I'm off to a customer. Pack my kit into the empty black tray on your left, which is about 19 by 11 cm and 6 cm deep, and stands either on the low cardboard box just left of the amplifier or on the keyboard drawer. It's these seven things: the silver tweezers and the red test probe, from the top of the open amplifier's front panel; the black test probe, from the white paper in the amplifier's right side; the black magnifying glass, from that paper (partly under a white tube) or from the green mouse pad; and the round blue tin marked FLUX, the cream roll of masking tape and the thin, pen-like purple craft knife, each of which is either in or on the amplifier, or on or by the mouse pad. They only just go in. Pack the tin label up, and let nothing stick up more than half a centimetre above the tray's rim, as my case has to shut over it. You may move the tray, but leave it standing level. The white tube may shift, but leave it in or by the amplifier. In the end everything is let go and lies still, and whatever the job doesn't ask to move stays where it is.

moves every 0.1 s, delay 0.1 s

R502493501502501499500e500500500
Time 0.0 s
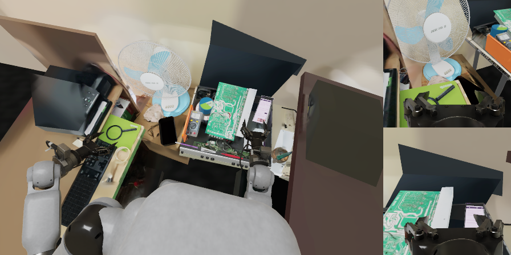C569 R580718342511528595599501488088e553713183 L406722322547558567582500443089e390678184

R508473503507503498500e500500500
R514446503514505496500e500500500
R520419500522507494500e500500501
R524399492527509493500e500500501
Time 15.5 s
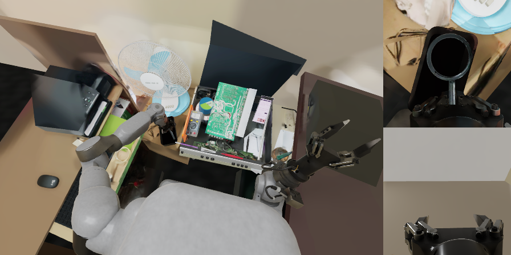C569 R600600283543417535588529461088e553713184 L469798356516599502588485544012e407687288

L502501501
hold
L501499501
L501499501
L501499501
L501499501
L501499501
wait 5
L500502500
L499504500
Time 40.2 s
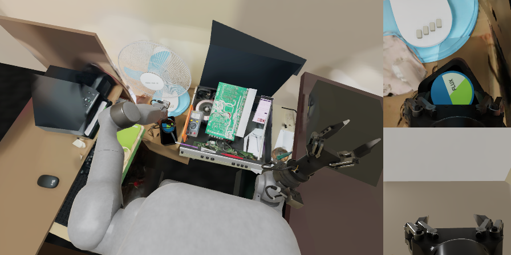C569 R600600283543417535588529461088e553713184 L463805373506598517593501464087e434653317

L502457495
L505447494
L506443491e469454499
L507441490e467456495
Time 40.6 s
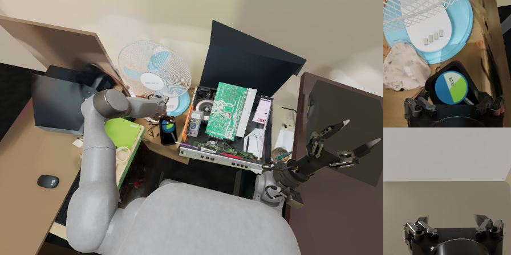C569 R600600283543417535588529461088e553713184 L462783371505598518593502464087e425634318

L510441490
L511440490
L508441490
L511447490
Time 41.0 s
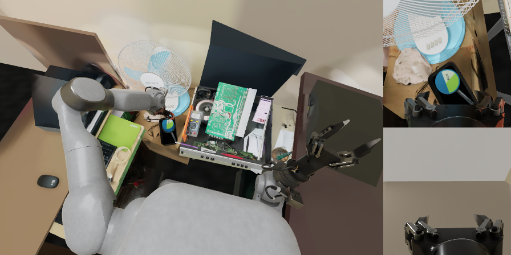C569 R600600283543417535588529461088e553713184 L465762368506598517593501464087e416620315

L514453489501500498500
L525459485503500496460e486477489
L534462481504500496460
L542465476503500495460
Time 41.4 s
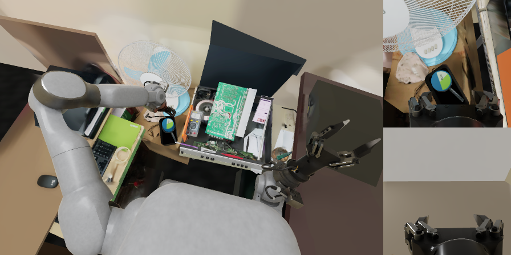C569 R600600283543417535588529461088e553713184 L473745363509597521594499465058e411609311

L543466477503500495465
L537474479503500496477e493499497
L534479481503501496488e492506498
L531484481501500495500
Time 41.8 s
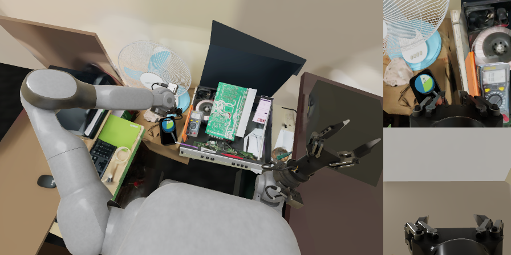C569 R600600283543417535588529461088e553713184 L487734356514595526594495466023e411606310

L532489481501500496500
L533492482502500496500
L533494480501500496500e502517506
L532498479500500497500e501525507
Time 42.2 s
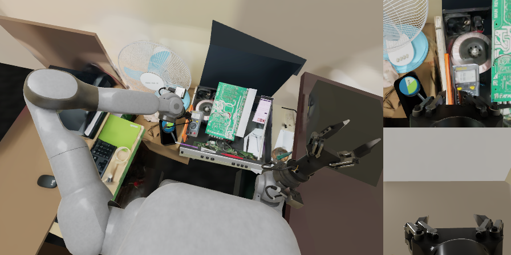C569 R600600283543417535588529461088e553713184 L500729349519594529594491467023e412608311

L535500478500499495500
L535500478500500495500
L533501478499500496500
L533501480500499497500e511527509
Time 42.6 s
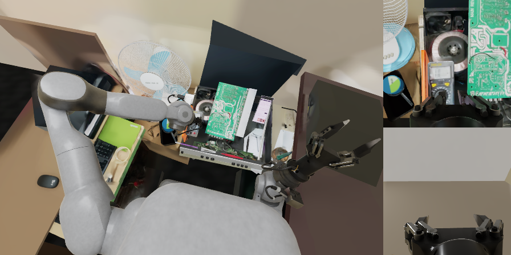C569 R600600283543417535588529461088e553713184 L513729342525592530594485469023e415616314

L533501479500500497500e509533508
L535501476498500495500
L535500478498499495500
L533500480498499496500e516526506
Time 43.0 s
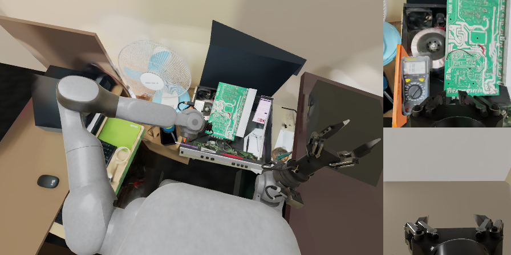C569 R600600283543417535588529461088e553713184 L527729335529591530593479471023e421625317

L532501480498500496500e515532505
L534501480498499495500
L534500480498499496500
L533500480497499496500e520528502
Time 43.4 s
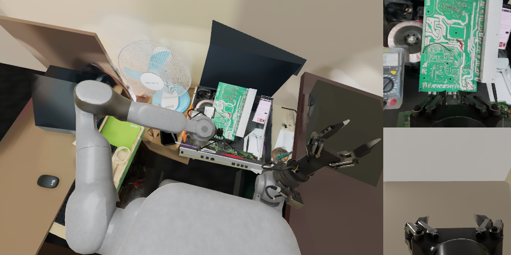C569 R600600283543417535588529461088e553713184 L540729328534589529592474472023e428634319

L532500481497499496500e518534501
L533501480496499496500
L534501480497499496500
L533501482497499496500e522529497
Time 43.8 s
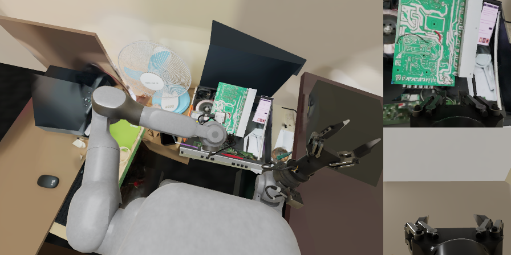C569 R600600283543417535588529461088e553713184 L553728321539588526591467475023e437644319

L531502481496499496500e520534495
L531509481495498496500
L531514483496499497500
L526514486496500497500
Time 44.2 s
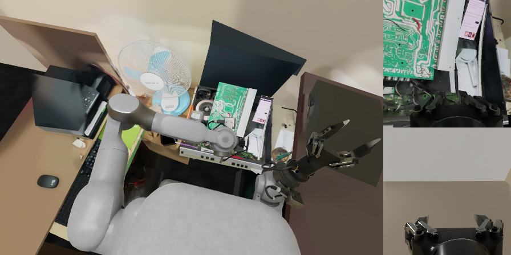C569 R600600283543417535588529461088e553713184 L565731314543587522590461478023e445654318

L518519494e512527491
L512522500e509528491
L509522498
L508517499
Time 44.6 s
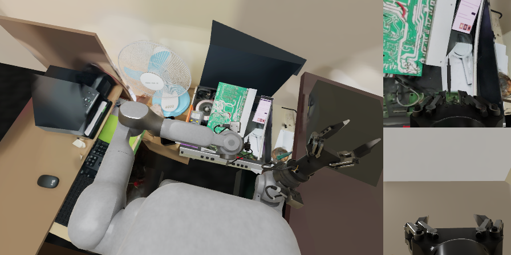C569 R600600283543417535588529461088e553713184 L571738313545587521589459479023e449661315

L506514499
L503510499
L503508499
L503508499e502511495
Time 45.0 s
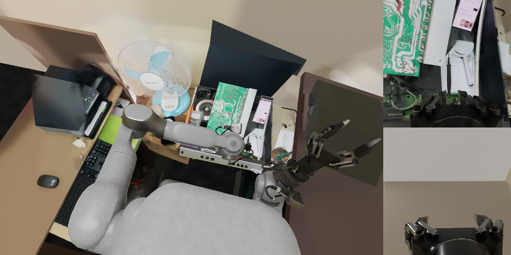C569 R600600283543417535588529461088e553713184 L573742313544587521589459479023e451664314

L503508498e501511495
L502507498
L502505499
L503505499
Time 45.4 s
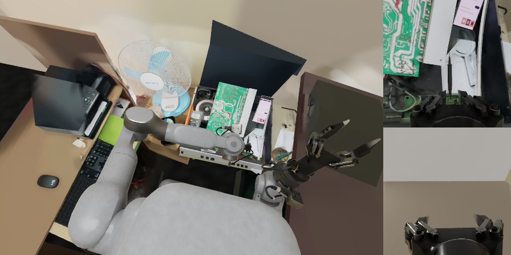C569 R600600283543417535588529461088e553713184 L574745314544587521589460479023e452666313

L502504498
L501503498
L501503498
L501503498
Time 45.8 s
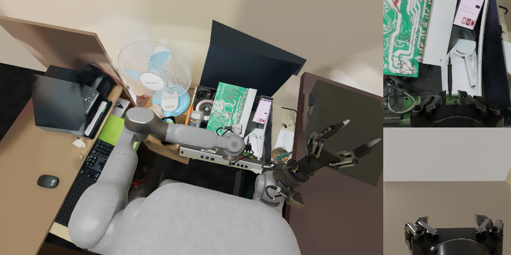C569 R600600283543417535588529461088e553713184 L574746314544587521589460479023e452667313

L501502498e500506497
L501501498e500505498
L500501498
hold
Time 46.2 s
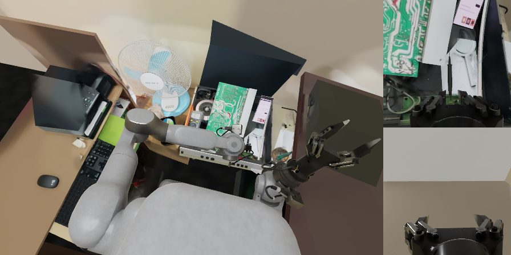C569 R600600283543417535588529461088e553713184 L574746313545587521589460479023e452668312

hold
L501502500
L503503501499499500500
L503503502
L504503502
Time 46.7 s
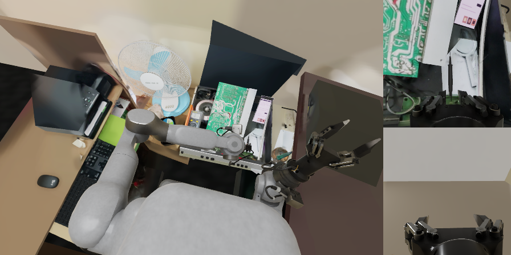C569 R600600283543417535588529461088e553713184 L575747314544587520589460480023e453668312

L504503503
L504503502
L503503503
L503504502500499500500e502507496
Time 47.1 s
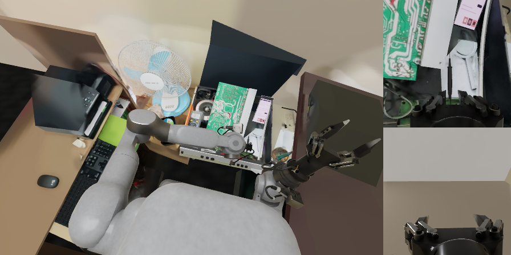C569 R600600283543417535588529461088e553713184 L576749316544587521589460480023e454669311

L503504502e502508496
L503504501
L503503504
L504503503
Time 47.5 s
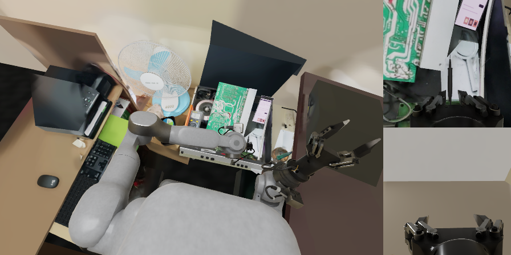C569 R600600283543417535588529461088e553713184 L577750317544588521590460481023e455671311

L504503502
L503504501
L503505501
L502505500
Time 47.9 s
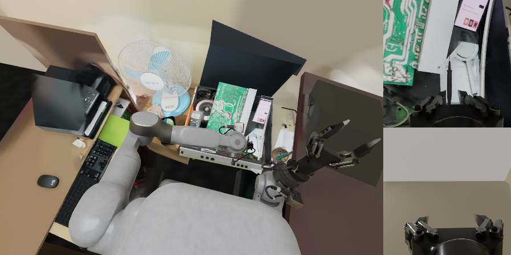C569 R600600283543417535588529461088e553713184 L578751317544587521590460481023e456671310

L502504500
L503505500
L503505500e502508495
L502505500e501508495
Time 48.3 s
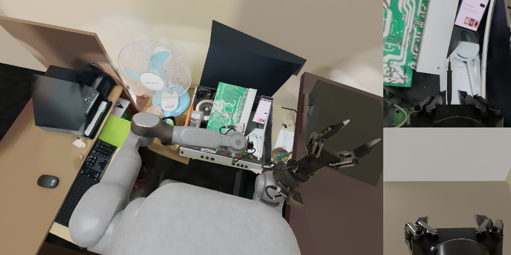C569 R600600283543417535588529461088e553713184 L579753318544587521589460481023e457672310

L502505500
L503504501
L503504501
L502504500
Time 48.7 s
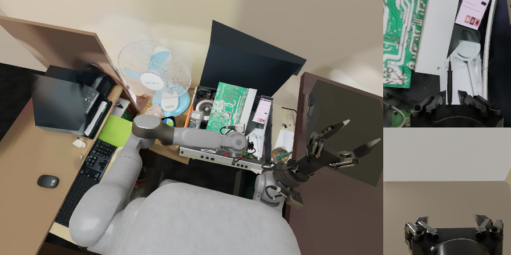C569 R600600283543417535588529461088e553713184 L580755318544587521589459481023e457674308

L502504500
L503505500
L503505500
L503506500
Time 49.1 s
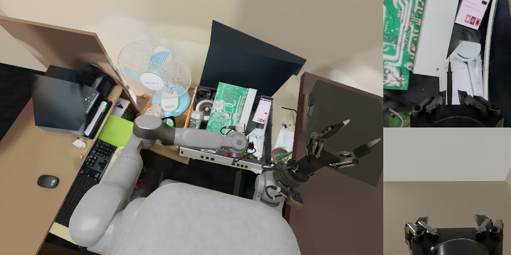C569 R600600283543417535588529461088e553713184 L581756319544587521589459481022e458674308

L500500500
L500500500
hold
hold
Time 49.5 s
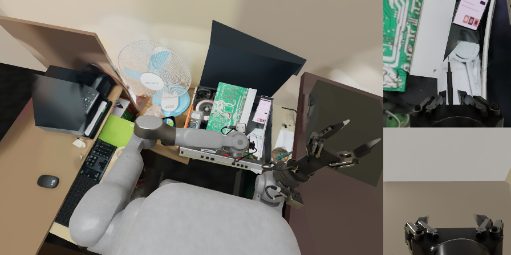C569 R600600283543417535588529461088e553713184 L582756319544587521589459481022e459674308

L498501500500500500493
L497502501500500500493
L496502501500500500488
L497502499500500499492
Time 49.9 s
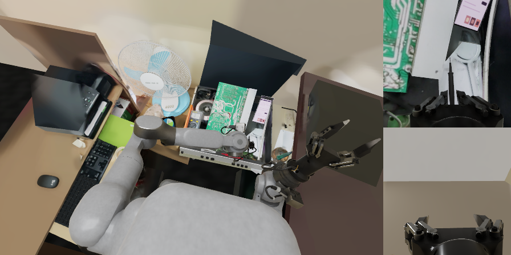C569 R600600283543417535588529461088e553713184 L581756319544587521590460481013e458674308

L499501498500500499488
L499501499500500500489
L500501499500500500490
L500501499500500500490
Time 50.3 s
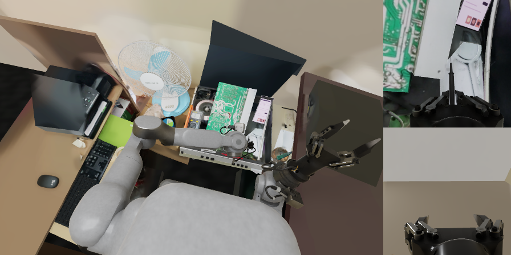C569 R600600283543417535588529461088e553713184 L580756319544587521589459481012e457674308

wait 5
L499493498
L499485497
L500469497
L501456497
L499449494
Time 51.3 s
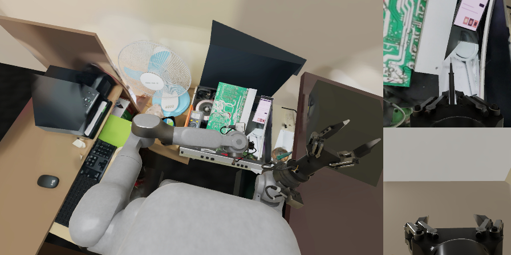C569 R600600283543417535588529461088e553713184 L579747317543588521590460482012e456672310

L497448492e494491505
L483455498501498500490e484492506
L470462503501496500490
L464477509501495501490
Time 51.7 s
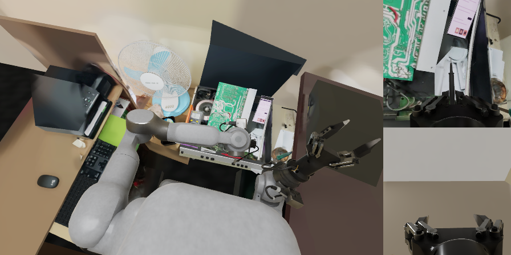C569 R600600283543417535588529461088e553713184 L569730316541588523591461485012e449668312

L466488510500495501490
L467494510500495501490
L467495512500495501490e472487504
L466496511500495502490e473485504
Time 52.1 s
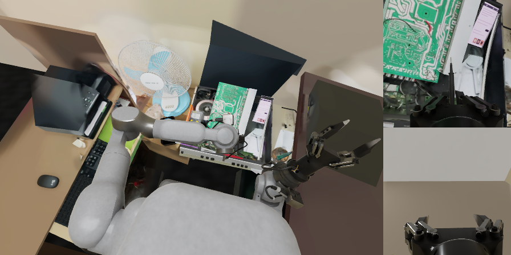C569 R600600283543417535588529461088e553713184 L557729319538589525593463492012e439665313

L466496512501495502490
L466497510500495501490
L466497510499494501490
L466497511499494502490e473486499
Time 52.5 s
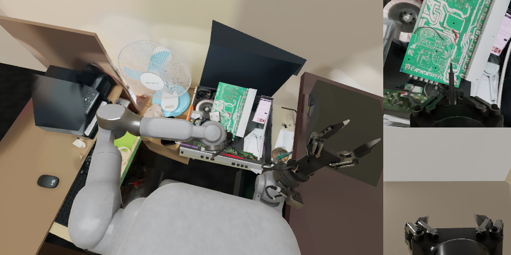C569 R600600283543417535588529461088e553713184 L543729324533590527594466499012e428661313

L466497510500494502490e474485499
L466496513501494501490
L466497511500494501490
L466497511499493502490
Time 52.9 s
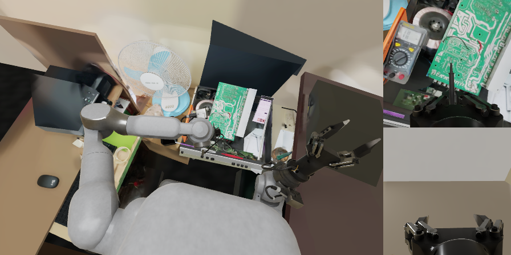C569 R600600283543417535588529461088e553713184 L528729328528591529595469508012e417658312

L466497510499493502490
L466497511499493501490
L466497511499493501490
L466497511499492501490e476489491
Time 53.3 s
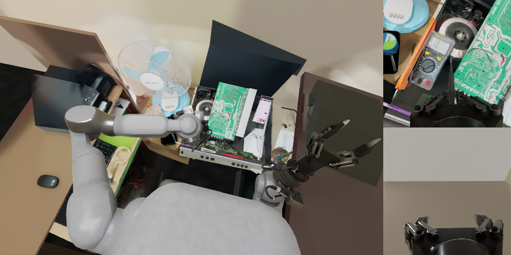C569 R600600283543417535588529461088e553713184 L514729332522593530594472518012e407655308

L466498510499492502490e477489491
L466498512500493502490
L466499511500493502490
L466499511500492501490
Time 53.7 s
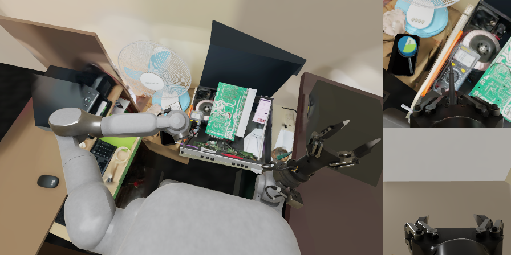C569 R600600283543417535588529461088e553713184 L499730336516594531592475529011e398652304

L467505510499492501490
L468510510499492501490
L469511510499492502490
L469515510499492502490
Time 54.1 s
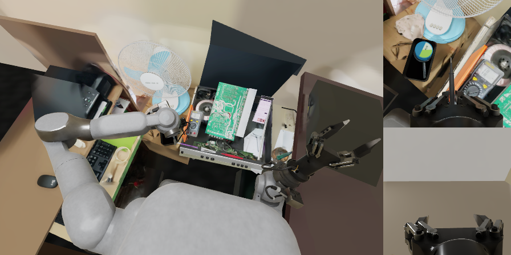C569 R600600283543417535588529461088e553713184 L486733340510595531589478539011e391651299

L471518510499493501490
L470520510499493502490
L470520510500492502490
L471520510500492502490
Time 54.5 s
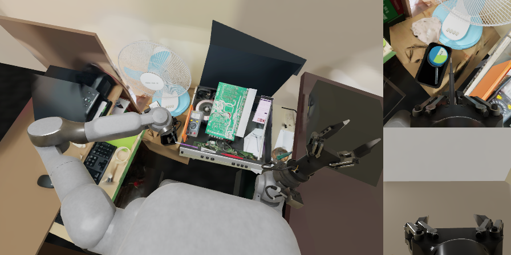C569 R600600283543417535588529461088e553713184 L474741343505595530585480549011e386652295

L471520509499492502490
L477524510500494501490e495511490
L482530509500495501490e498516492
L487528506499496501490
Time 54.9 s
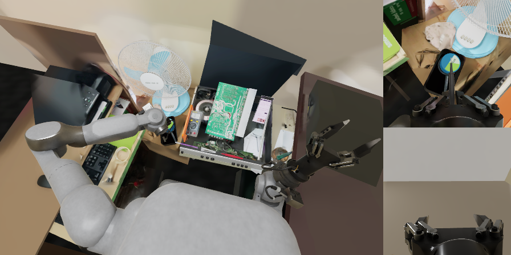C569 R600600283543417535588529461088e553713184 L465752346500595530581483556011e384655292

L494528506
L499532507
L500536504
L500536504e508521497
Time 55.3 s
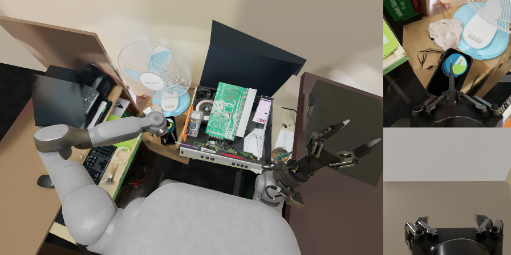C569 R600600283543417535588529461088e553713184 L463765348499596529580483557011e387661291

L500535505e509523496
L501535505
L501535506
L500534506
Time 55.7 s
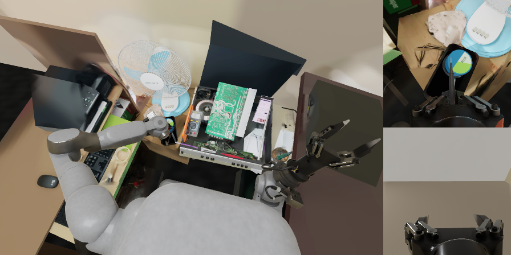C569 R600600283543417535588529461088e553713184 L464779350499596529580483557011e391669291

L499531504
L499521504
L500517504e506512496
L501515505e505512496
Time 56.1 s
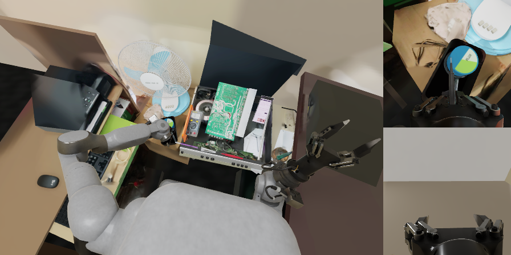C569 R600600283543417535588529461088e553713184 L464790351498596529580484557011e395674291

L501514503
L500510504
L501507504
L501506504
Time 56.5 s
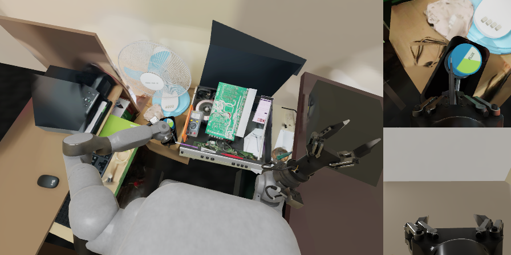C569 R600600283543417535588529461088e553713184 L464795351498596529580484558011e397677290

L501505503
L500505503
L501504503
L501504503
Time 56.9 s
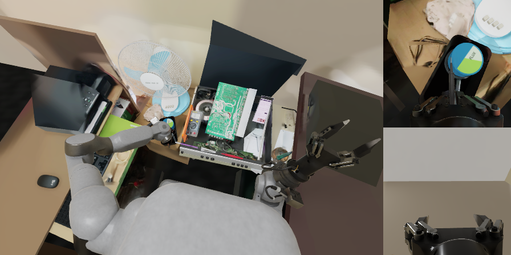C569 R600600283543417535588529461088e553713184 L464797351498596529580484558011e398678290

L501503503
L501501502
L501500502
L502499502
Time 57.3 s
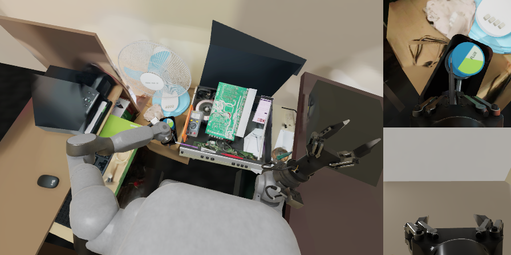C569 R600600283543417535588529461088e553713184 L464798352499596529580483557011e399679290

L501499502
L501498502
L501498503
L501499502
L501499502
L501499502
L500499502
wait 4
L500510500
L501520500
L499527497
L498525496
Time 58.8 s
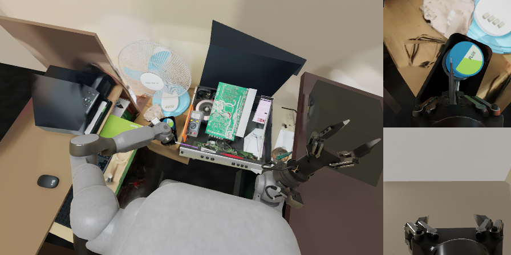C569 R600600283543417535588529461088e553713184 L465803353500595530580482557011e401681290

L497522496499500500490
L498517496e505511494
L497514496e504510494
L498513496
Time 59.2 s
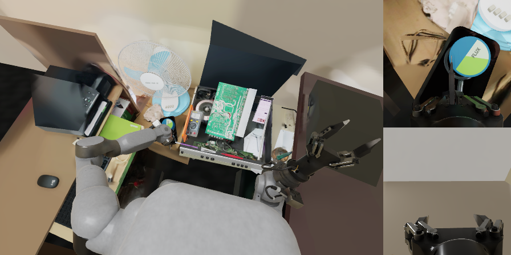C569 R600600283543417535588529461088e553713184 L465810353500595530580482557010e404685289

L499511497
L500509498
L500508497
L499506497
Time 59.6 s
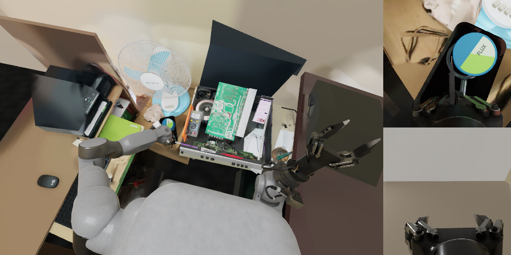C569 R600600283543417535588529461088e553713184 L465813353500595530580482557009e406686288

L499507497
L499508496
L499507495
L499505495499500500514
